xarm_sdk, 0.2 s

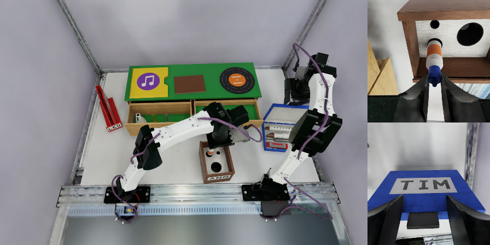R 368 -455 172, 34 -7 -94, -12 -99 3, 62. L 163 -72 157, 3 -16 -99, -100 -10 -1, 17. Camera -178 35 956, 50 1 -87, -1 -100 -2
right.set_servo_cartesian([368.4, -454.6, 172.3, 178.4, -20.5, -6.1])
right.set_gripper_position(576)
left.set_servo_cartesian([162.8, -71.5, 157.4, -179.3, -9.6, -84.6])
left.set_gripper_position(153)

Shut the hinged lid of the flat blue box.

right.set_servo_cartesian([327.3, -451.5, 168.7, 179.5, -21.0, -5.1])
right.set_gripper_position(578)
left.set_servo_cartesian([162.5, -71.3, 157.4, -179.3, -9.6, -84.6])
left.set_gripper_position(0)
